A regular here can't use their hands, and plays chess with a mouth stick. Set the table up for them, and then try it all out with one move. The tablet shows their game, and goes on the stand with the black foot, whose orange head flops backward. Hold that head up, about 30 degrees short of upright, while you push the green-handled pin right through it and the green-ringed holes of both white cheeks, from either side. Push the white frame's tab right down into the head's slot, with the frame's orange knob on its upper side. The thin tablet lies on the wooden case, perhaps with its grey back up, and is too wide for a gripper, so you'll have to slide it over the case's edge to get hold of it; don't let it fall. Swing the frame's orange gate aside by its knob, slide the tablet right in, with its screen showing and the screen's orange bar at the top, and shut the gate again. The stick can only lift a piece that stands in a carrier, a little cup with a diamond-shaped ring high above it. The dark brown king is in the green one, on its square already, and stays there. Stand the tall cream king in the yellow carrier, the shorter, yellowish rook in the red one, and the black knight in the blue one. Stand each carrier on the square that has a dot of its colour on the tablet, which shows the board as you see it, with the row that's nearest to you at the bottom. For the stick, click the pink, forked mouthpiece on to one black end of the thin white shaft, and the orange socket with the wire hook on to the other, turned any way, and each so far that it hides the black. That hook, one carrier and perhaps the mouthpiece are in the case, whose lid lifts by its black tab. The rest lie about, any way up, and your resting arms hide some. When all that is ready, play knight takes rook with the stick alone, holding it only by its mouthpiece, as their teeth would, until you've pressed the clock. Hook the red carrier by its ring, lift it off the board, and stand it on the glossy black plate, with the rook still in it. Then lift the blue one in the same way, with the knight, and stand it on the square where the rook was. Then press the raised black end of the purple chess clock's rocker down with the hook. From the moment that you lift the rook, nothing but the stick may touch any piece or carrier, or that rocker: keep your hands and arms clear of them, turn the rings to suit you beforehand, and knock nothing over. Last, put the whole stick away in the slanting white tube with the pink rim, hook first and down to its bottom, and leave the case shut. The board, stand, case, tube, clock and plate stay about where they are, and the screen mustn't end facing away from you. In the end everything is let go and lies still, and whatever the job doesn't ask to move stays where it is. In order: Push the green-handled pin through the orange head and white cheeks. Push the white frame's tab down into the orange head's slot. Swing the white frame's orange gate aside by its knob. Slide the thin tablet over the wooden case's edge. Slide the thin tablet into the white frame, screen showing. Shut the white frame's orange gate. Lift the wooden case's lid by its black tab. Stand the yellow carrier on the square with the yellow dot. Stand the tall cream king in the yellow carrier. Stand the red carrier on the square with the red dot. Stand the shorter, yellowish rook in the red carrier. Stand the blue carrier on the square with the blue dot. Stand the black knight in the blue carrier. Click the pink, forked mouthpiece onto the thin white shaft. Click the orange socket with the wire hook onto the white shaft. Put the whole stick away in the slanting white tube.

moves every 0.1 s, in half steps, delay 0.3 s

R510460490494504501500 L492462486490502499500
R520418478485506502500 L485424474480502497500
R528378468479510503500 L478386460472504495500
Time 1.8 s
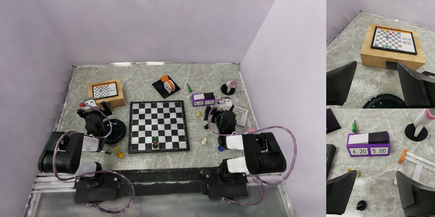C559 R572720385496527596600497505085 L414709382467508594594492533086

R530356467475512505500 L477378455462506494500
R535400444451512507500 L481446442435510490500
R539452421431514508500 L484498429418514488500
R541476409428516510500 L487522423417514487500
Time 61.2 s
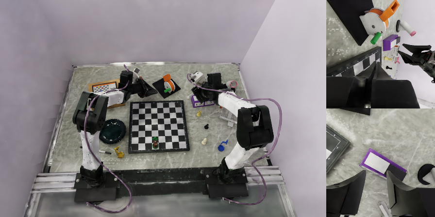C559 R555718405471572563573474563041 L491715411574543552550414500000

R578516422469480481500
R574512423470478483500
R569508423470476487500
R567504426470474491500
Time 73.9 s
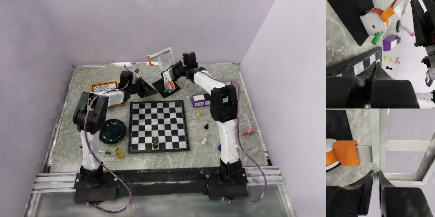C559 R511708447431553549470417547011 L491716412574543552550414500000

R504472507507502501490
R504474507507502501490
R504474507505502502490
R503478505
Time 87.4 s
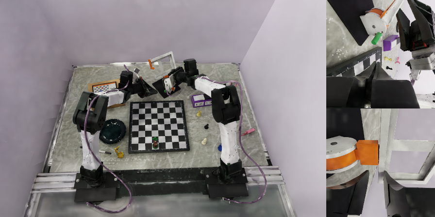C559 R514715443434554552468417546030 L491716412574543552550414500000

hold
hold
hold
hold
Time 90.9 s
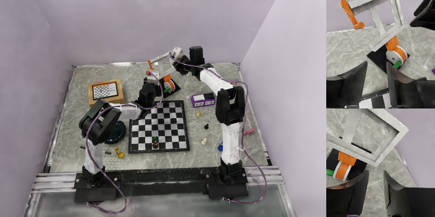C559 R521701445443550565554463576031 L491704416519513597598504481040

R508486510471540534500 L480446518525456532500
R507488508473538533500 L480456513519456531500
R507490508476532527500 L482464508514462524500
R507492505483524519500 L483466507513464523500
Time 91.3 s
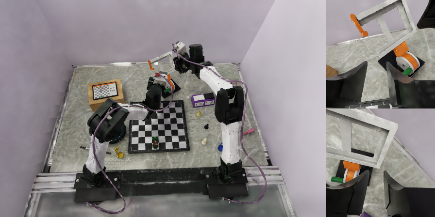C559 R520699446445550567570483570031 L492700419502503600597524497040

R507494505490516510500 L485466506511464524500
R508494502494512506500 L487468505511466519500
R508492502497510504500 L489478501506476515500
R508492502497508504500 L491484496504484507500
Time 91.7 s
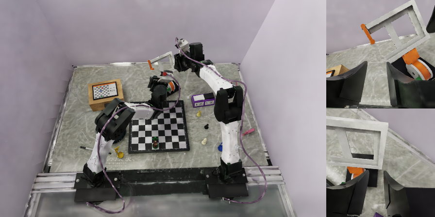C559 R520699447447550569578497562031 L491696421486496599592537514040

R506492503498506501500 L494486497504490503500
R505492502 L497488499504492500500
R504492503 L502488499
R501496502 L504492500
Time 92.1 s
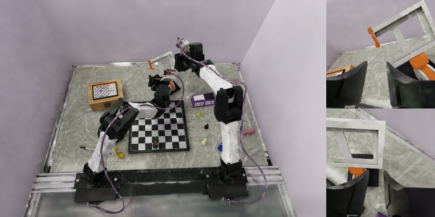C559 R521699446449551569580500559031 L489694421477492597587543524040

L504498500
hold
hold
hold
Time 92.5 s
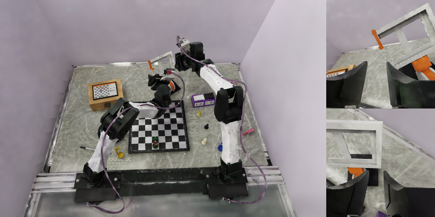C559 R522698447450551570581500558031 L489693421474490596586543528040

hold
hold
hold
R486510517499500503500 L497494524498502501500
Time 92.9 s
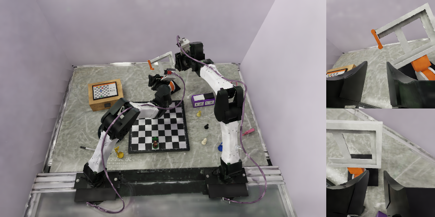C559 R521698447450551570581500558031 L489693421474490596586543528040

R478520530 L496490543497504502500
R471528539498502505500 L495488557496506505500
R480536522495502503500 L494500547494506506500
R484536516492502502500 L488512544492504507500
R482524512 L490518535492504507500
R477512517 L496516534493506504500
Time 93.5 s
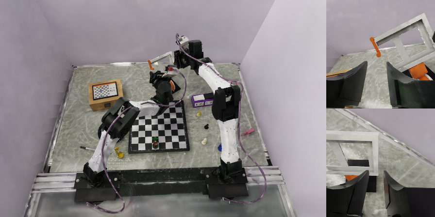C559 R520699452449549571582500558031 L491689425474489596587541528040

R478514510 L494512531495506503500
R482518501 L490510528497504502500
R484516495 L490508528
R484514493 L490510528
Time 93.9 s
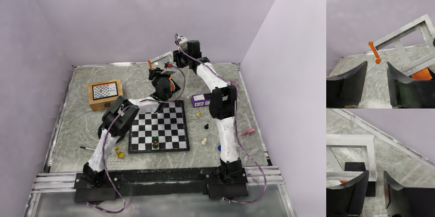C559 R519702455450549571582501557031 L490690429475489596586543527040

R484508493 L490510528
R484508493 L490508528
R484508493 L492508523
R485508494 L494510517
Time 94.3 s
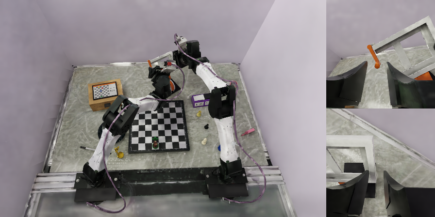C559 R519703456450550571582502557031 L489690432475489596586544527040

R491508496 L495512512496504500500
R496508497 L494510510
R502506499 L494512510
R504502500 L494510510
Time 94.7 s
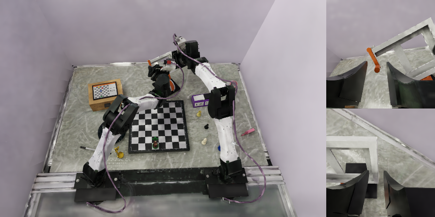C559 R517703456449550570582502557031 L489689434475489596586544527040

R503502501500500500469 L493508508496502500481
R503502501500500500469 L494506506498502501481
R503502501500500500480 L498502501498502501485
R502502499500500500490
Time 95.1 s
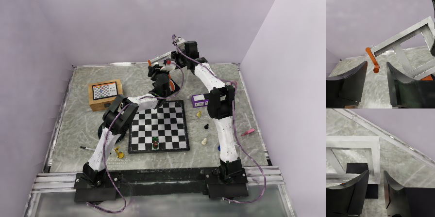C559 R516704455449550570582503557026 L488690435476490597586544526038

R502502499500500500490
R502502499500500500490
hold
hold
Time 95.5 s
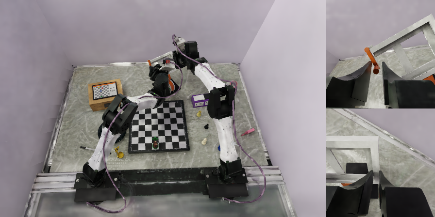C559 R517704456450550570582502557011 L488691436477491597586545525021

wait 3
L488496495
L478494494499502503500
L469488497497502504500
L463470503502504503500
L463450507501508506500
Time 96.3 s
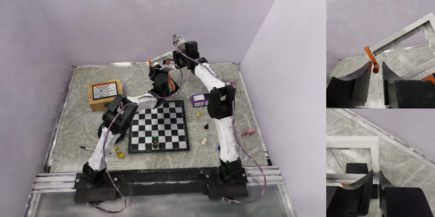C559 R517704456449550570582503557011 L488691436477492597586545524021

L466446505499512510500
L469448506494514515500
L470446508494516517500
L474450507492516518500
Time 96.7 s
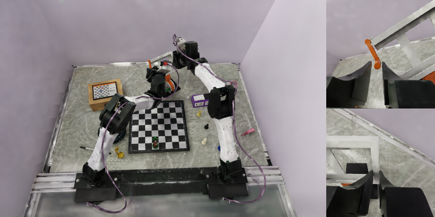C559 R517704456449550570582503557011 L484695435480496598585550519021

L481458503491518521500
L487466501489518522500
L490470499490518524500
L491470500490518524500
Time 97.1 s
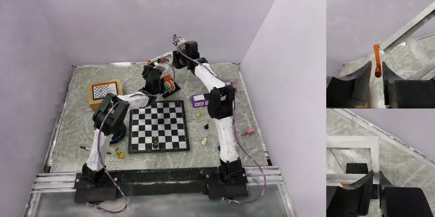C559 R517704456449550570582503557011 L480691436488499599582556511021

L489470501490518524500
L489468501489518522500
L487466501489518522500
L488466502490518524500
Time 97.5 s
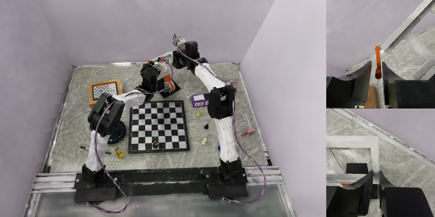C559 R517704456449550570582503557011 L480689437497505600577564499021

L488464502490518524500
L489464504492516523500
L490460508492516523500
L495450507494518522500
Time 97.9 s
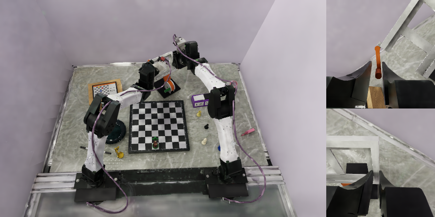C559 R517704456449550570582503557011 L479689437505513599570570487021

L498442508495518519500
L499438507496520518500
L498436508496518518500
L498436508499520519500
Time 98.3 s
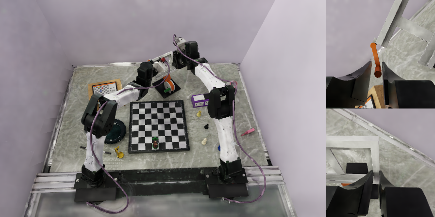C559 R517704456449550570582503557011 L478691437511523597560576475021

L498434508499520519500
L498432508499520519500
L498430508499518519500
L499428510499518519500
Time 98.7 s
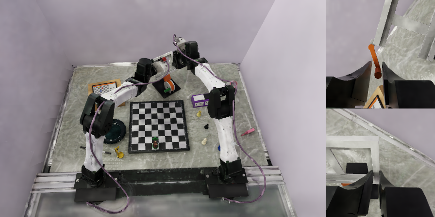C559 R517704456449550570582503557011 L478691437517532593550579464021

L499434510499520519500
L500442509497520520500
L499452507496520521500
L499462507494520522500
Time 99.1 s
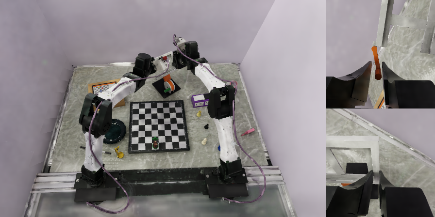C559 R517704456449550570582503557011 L478687438522539590540580456021

L501468511492520523500
L502478512492520523500
L502494515489520525500
L502504512485520527500
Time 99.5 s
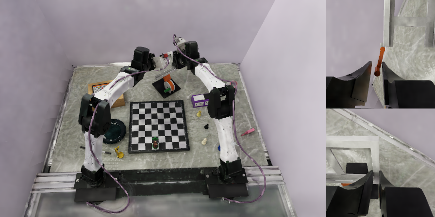C559 R517704456449550570582503557011 L479681438527544586529581449021

L502504512485520527500
L500506509488514520500
L496510505492510514500
L495510503496506509500
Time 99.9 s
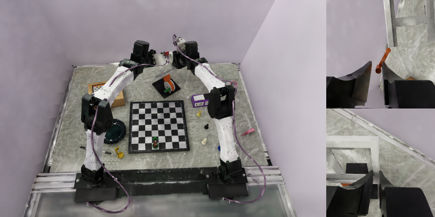C559 R517704456449550570582503557011 L480677440530550581517581444021

L496508505498504505500
L496502509
L497502511
L499500510
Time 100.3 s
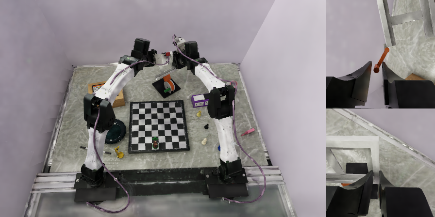C559 R517704456449550570582503557011 L480678439530556577510579439021

L499500507
hold
hold
hold
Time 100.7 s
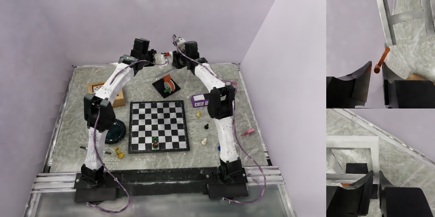C559 R517704456449550570582503557011 L479678440530556577508579439021

hold
R500500500498500501522 L501498502502500499526
R500500500498500501522 L501498502502500499526
R500500500498500501520 L501498502502500499519
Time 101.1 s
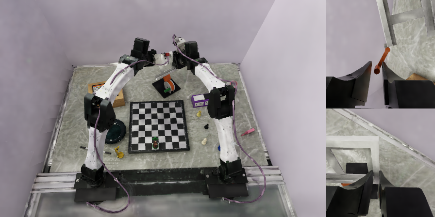C559 R517704456449550570582503557011 L479678441530556577508579439021

R497486511506500503500
R494478517510500506500
R494476517512500505500
R494478517512500505500
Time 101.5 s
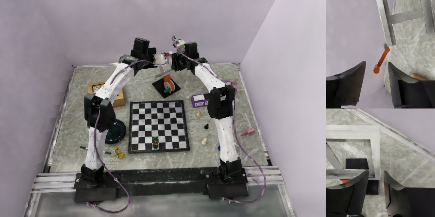C559 R518707453451555568582504557032 L479678441530556577508579439046

R494480517510500506500
R495484512507500505500
R497490506
R497494504
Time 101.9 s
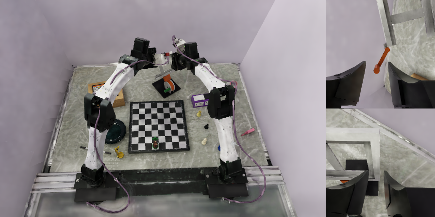C559 R517706454450553569582503557032 L479678441530556577508579440046

hold
L499504498
L498504497
L498504497
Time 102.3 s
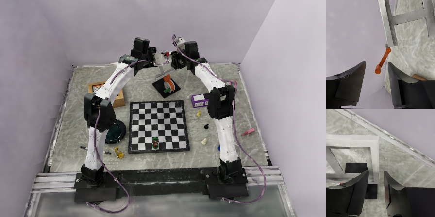C559 R517704456450550570582502557032 L479678441530555578508580440046

L498502497
L499496498
L499496498
R502506499 L499496498
R502508499 L499496498
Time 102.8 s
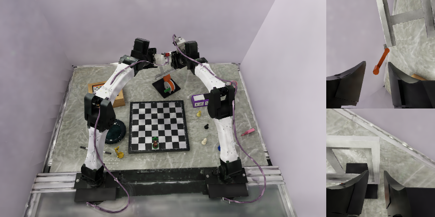C559 R516703456449550570582502557032 L479679441530556577508579440046

R502508499 L499496498
R511500491 L498484485
R522492486497502499500 L499472473
R528484476 L495462462
R527476467 L491444455
R533450457 L475436443501498497500
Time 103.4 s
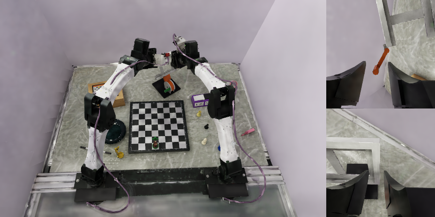C559 R516703456449549571582503557032 L479680441530556577508579439046

R539418451507502501500 L460438433498496497500
R531416460510500501500 L441472439491488489500
R519424476512500500500 L426504449485480481500
R508448489510498501500 L427522467484478479500
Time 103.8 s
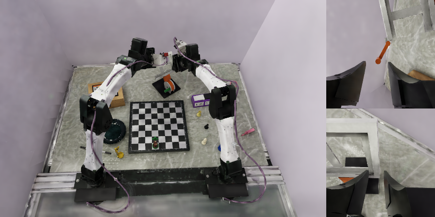C559 R519707451450554568582505557032 L477674436530555578508580440046

R506476490506498499500 L424534478482476476500
R506480490 L429532480484476472500
R506482490 L443520479489480472500
R504478491 L438510479492476470489
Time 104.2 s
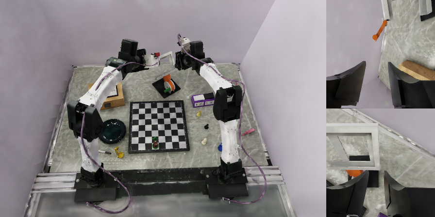C559 R522699449450552570583504556032 L466674428527558577517575437046

R503470496507500501500 L436504480494476469489
R501468502509500500500 L447504483495478471492
R501480502506500499500 L440510483492478470493
L437516482491476468493
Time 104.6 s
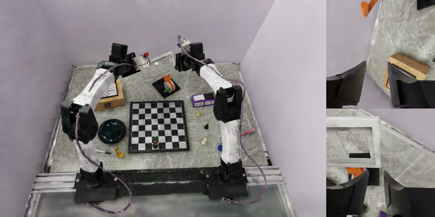C559 R522700447450553569583505556032 L455680425525562574531567433040

R503512501 L447514483493480472495
R503516501 L441516480492478470492
R503516501 L442514482494476469493
R503516501 L452512483495480471494
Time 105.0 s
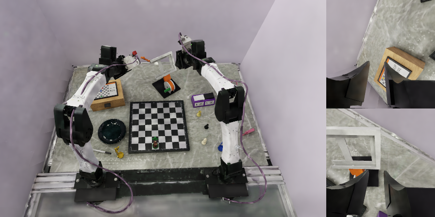C559 R522695448449549571582503557032 L444684423523564574547559434029

R501516502 L445514483495478471493
R501514502 L442516482494478469493
R500514500 L453512485495480471495
R503514501 L445514483495478471493
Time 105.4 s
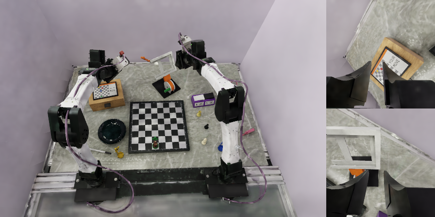C559 R522695448449549571582502557032 L433689420521565573561550438021

R500514500 L443516484496478468494
R503514501 L455514484496482472500
R500512500 L447516483495480471500
R500512500 L446516484496478468500
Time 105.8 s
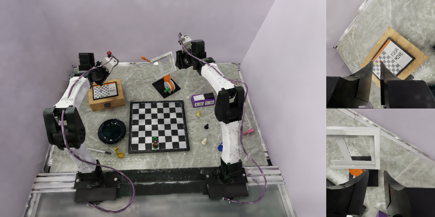C559 R522695448450549571582502557032 L422693417521565573573539444011

R500512500 L457516485498482471500
R498510501 L450520484495480471491
R500508500 L456520486496482472491
R500502500 L459518488496482472500
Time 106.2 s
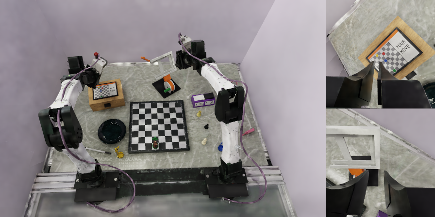C559 R522695448450550571582502557032 L412697414520565573584528453009

R500498500 L472518490496488477500
L480522493496490480500
L485522494496492480500
L485528494494492481500
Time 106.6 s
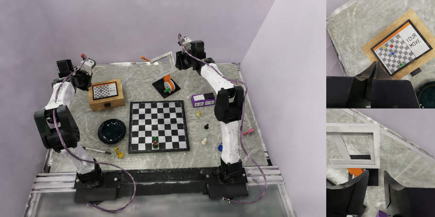C559 R523697448450551570583503556032 L402699412519564575591518462000

L483530494493492483500
R501496502 L486532496493494483500
L491534496492494486500
L491532496492494486500
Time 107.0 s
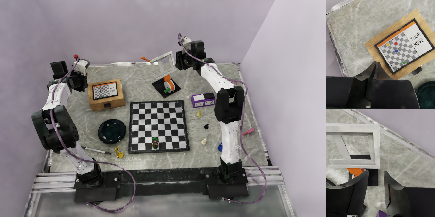C559 R523697448450551570583503556032 L398700410519562576593512467000

R498496501 L491532496492494486500
R498496501 L491530496492496486500
L496528497493498488500
L502526499494498490500
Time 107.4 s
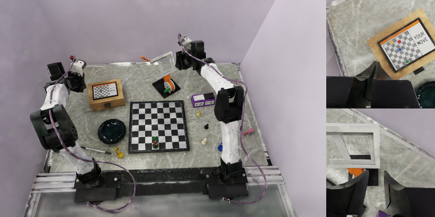C559 R523697448450551570583503556032 L396701410519562576595509470000

L505522502495500491500
L507522501496500493500
L507522501494500494500
L507522501494500494500
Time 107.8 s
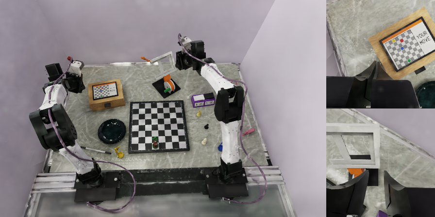C559 R523697448450551570583503556032 L394702409519563576596506471000

L506520499494500494500
L504514500495500496500
L504504500
hold
